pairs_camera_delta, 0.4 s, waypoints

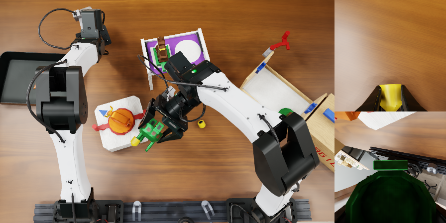R -44 55 762, -67 63 39, 74 59 31, 64. L -266 -274 1018, -26 -40 88, 93 -34 12, 20. Camera 903, 0 -30 -95

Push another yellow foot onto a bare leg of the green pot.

R: rotation rx=+0.1 ry=+0.0 rz=+0.0 grip=-13 | L: position x=+1 y=-7 z=-20 rotation rx=+1.1 ry=+0.0 rz=-0.1 grip=-12
